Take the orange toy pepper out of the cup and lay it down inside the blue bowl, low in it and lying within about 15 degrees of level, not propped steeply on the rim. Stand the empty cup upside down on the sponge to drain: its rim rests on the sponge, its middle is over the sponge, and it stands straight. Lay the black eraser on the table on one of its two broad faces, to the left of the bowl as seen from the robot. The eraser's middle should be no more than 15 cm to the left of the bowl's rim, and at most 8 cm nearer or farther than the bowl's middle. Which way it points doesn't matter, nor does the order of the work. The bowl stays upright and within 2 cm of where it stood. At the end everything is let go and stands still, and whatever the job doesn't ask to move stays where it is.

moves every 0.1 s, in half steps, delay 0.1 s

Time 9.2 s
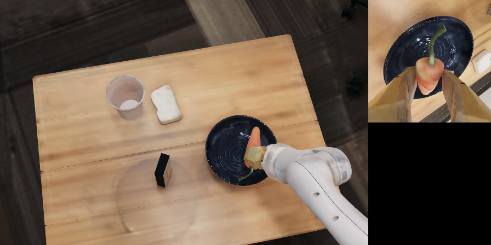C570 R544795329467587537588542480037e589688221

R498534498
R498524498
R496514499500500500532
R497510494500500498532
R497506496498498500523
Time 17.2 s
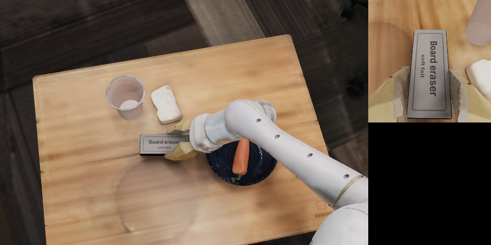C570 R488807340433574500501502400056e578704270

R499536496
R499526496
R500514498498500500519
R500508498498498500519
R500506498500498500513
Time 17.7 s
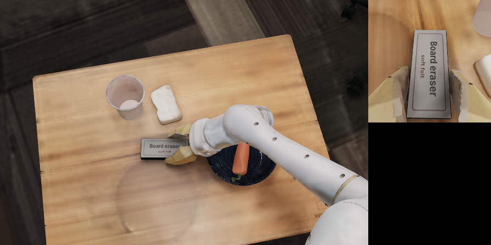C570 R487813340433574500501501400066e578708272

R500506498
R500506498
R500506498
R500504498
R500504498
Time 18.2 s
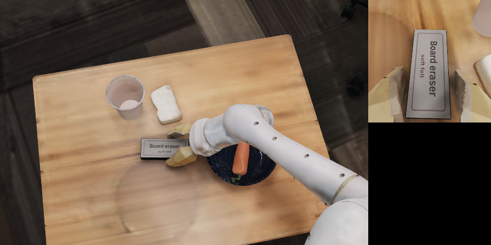C570 R487813340433574499502501400073e578708273

hold
hold
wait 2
R506480501
R512460500
R517424513501502506500
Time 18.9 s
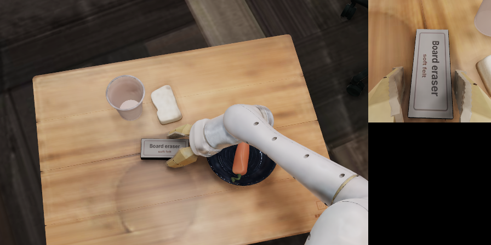C570 R488812339433574498502500400073e578709273

R517400525500502512500
R491416559502502530522
R464442587501502549522
R449474592499502555529
R445484592497502556519
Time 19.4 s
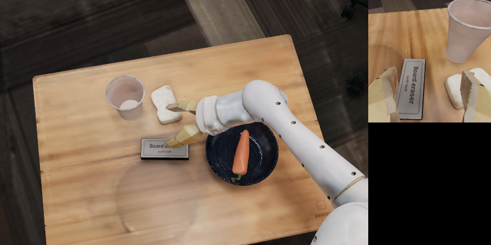C570 R485793352416554500501501400098e580716273

R449486581497500549522
R453490572498500543514
R465492552498500531513
R476498533498500521507
R489496516500500510500
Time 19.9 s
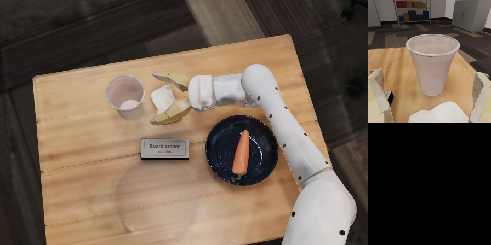C570 R475789370402520499501501400128e574742287

R497498505
R500496502
R500496502
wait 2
R484504501
R468512502
R445522499
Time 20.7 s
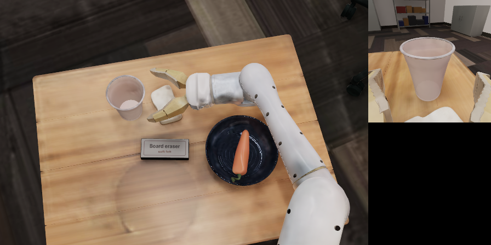C570 R472790372402517500501501400129e572745289

R432528497
R432526497
R438524498
R459518498
R475512497
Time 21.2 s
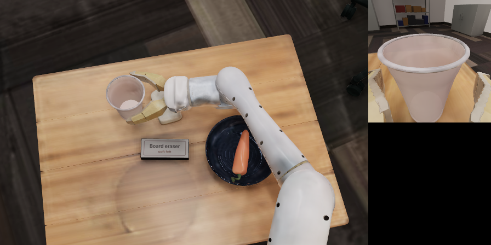C570 R457795372402517499501501400129e567749293

R489504498500500500460
R493502497500500500460
R498502498500500500460
R500500500500500500475
R500500500500500500478
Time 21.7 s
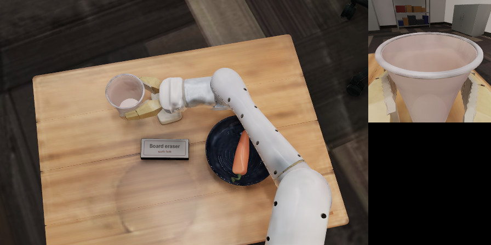C570 R455796372401517499501501400095e566749294

R500502500500500500478
R500502500500500500478
R500484500
R500466500
R500438500
R503424504
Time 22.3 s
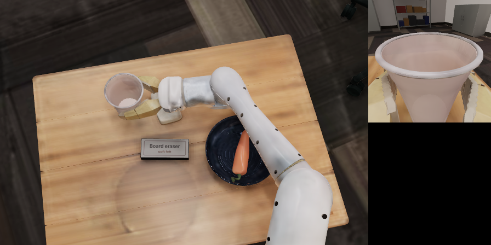C570 R454793371402517499501500400095e566748294

R505436503
R504454501
R502476502
R502486502
R502494502
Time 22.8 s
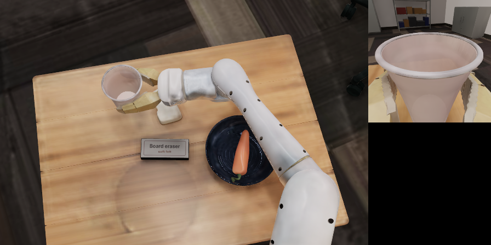C570 R455782371402517499501501400095e567741293

R502494502
R502494502
R502494502
R500494502
hold
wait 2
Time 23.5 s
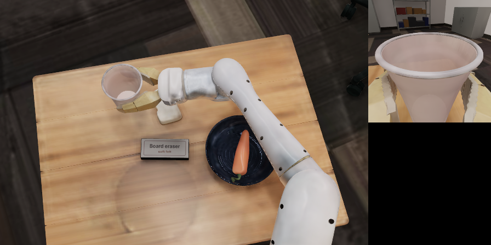C570 R455782371401517499501501400095e567741293

hold
R504500501484502501490
R510500500466504503490
R518504500444506503490
R521506502425506502490
R525508503413506501490
R525510503406506500490
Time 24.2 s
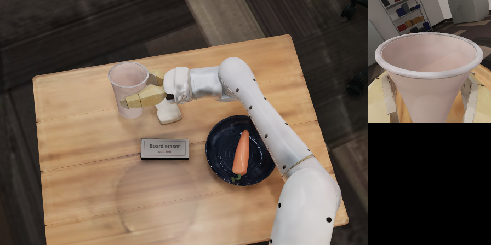C570 R459781372401513496497452412094e567741293

R527510503406506500490
R527508501406506500490
R527508501406504498490
R527508503405502496490
R527508503407500496490
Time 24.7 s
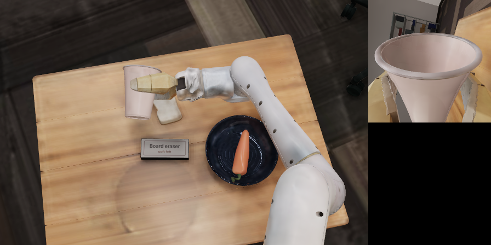C570 R466781372401507492494401486094e566739295

R527506503407500496490
R527508503405498494490
R527508501405496492490
R525510501407496492490
R525512501407496492490
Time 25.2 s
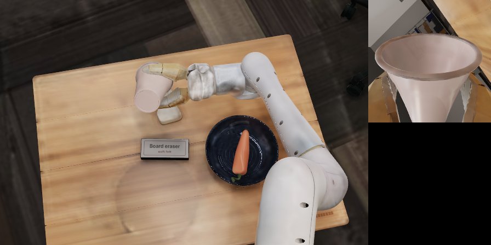C570 R473781373401502487489428569094e563738298

R525516501406494490490
R525520501406492490490
R517550503435494492490
R508580500464496495490
R502576498483498497490e472536524
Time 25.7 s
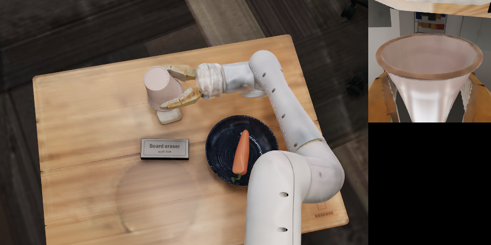C570 R479787374402497483483495598095e558741303

R500560498e473522520
R497542496
R497530496
R500516498500498498528
R500510498500498498528e491500506
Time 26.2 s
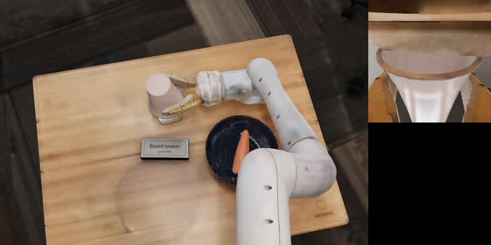C570 R480797374402497482482499598098e554747306

R499508496500500500521
R497508496500500500505
R498504498
hold
hold
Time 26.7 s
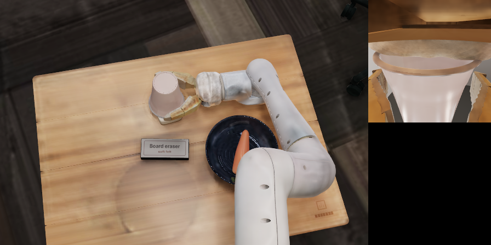C570 R480798374402497482482499598121e554747306

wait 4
R517488503
R534474506
R560454513
R576442516
R581432517e509476496
R576426516e504474499
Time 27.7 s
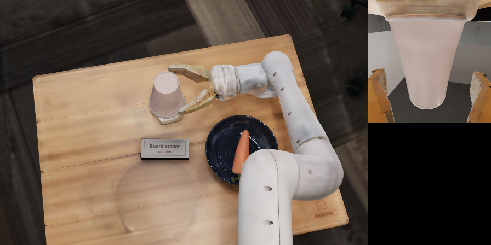C570 R492788376402496482482500598122e556745305

R564422514
R555418512
R544436508
R530456506
R515478503e491488506
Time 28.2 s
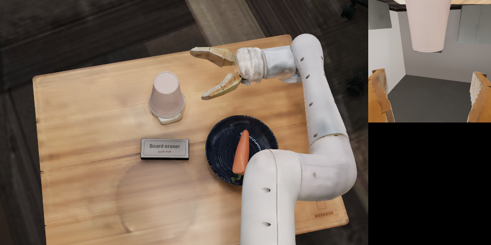C570 R505771379402497482482500598122e558740304

R506492501e489490506
R498504498
hold
hold
hold
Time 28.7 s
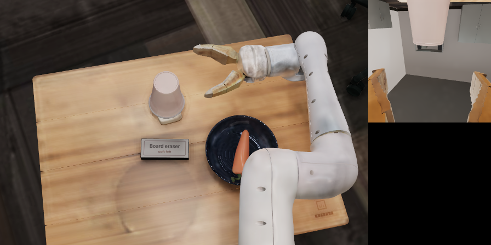C570 R507769379402497482482500598122e557739304

hold
hold
hold
hold
hold
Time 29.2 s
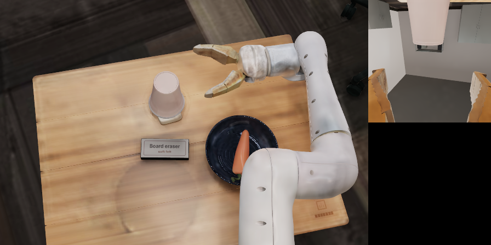C570 R507769379402497482482500598122e557739304

hold
hold
hold
hold
hold
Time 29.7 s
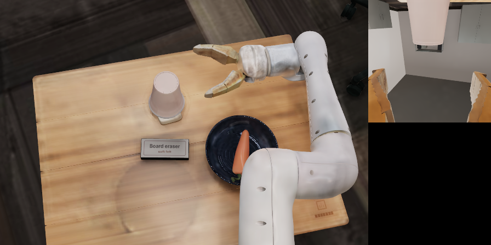C570 R507769379402497482482500598122e557739304

done
